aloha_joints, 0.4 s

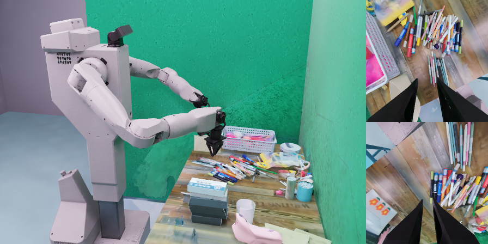R joints -59 -35 70 83 21 9 89, 620 -108 152, -7 5 -100, 60 80 0, 21. L joints 61 50 -80 -104 100 49 -35, 604 120 159, 38 -24 -89, -52 -85 0, 40. Torso joints -301. Base. Head 0 60. Camera 668 -1686 898, -12 93 -34, 99 13 0
[1.066, 0.876, -1.404, -1.812, 1.740, 0.857, -0.605, 0.45, -1.027, -0.607, 1.214, 1.457, 0.364, 0.159, 1.553, 0.23, -0.301, 0.000, 0.000, 0.000, 0.000, 1.042]

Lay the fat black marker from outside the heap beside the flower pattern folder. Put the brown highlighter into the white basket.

[1.066, 0.877, -1.404, -1.812, 1.740, 0.857, -0.605, 0.45, -1.027, -0.607, 1.214, 1.457, 0.364, 0.159, 1.553, 0.24, -0.301, 0.020, -0.002, 0.000, 0.000, 1.042]
